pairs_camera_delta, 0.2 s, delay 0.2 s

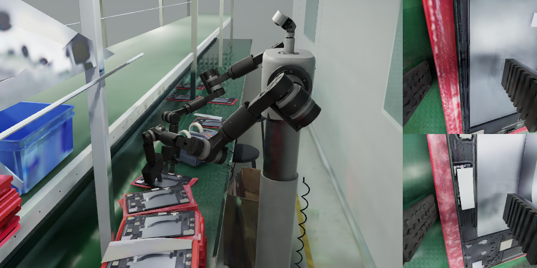R -172 197 2099, -12 99 9, -40 4 -91, 59. L -219 248 1964, 10 81 58, 35 -57 74, 60. Camera 930, 0 -94 -34

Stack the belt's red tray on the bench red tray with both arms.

R: position x=+0 y=+2 z=+1 rotation rx=+0.1 ry=-0.2 rz=+0.1 grip=+1 | L: position x=+0 y=+1 z=+0 rotation rx=+0.0 ry=-0.1 rz=-0.1 grip=-1
